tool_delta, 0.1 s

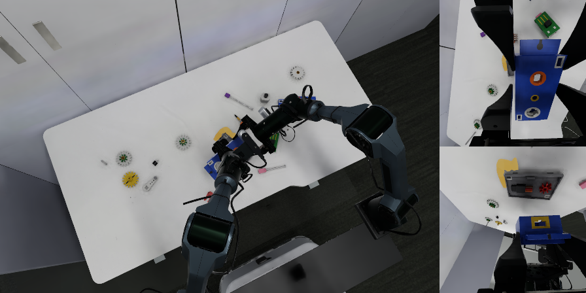R 104 1076 300, -63 71 -33, 66 26 -70, 70. L 62 1089 265, 4 93 36, 66 25 -71, 82. Camera 1229, 2 96 27, 100 -2 0

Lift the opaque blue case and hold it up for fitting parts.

R500500500500500500484 L498501491500500500501
